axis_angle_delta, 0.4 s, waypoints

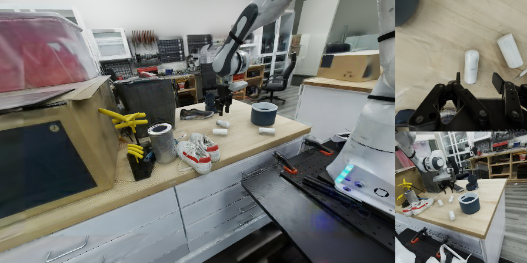R 568 112 90, -1 1 -100, -38 92 1, 62. Camera -99 557 407, 82 -32 -47, -41 -91 -9

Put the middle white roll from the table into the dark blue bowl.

position: 0.5 0.2 -6.9; rotation: -0.68 -0.63 -0.38 0.8; gripper: 6.2
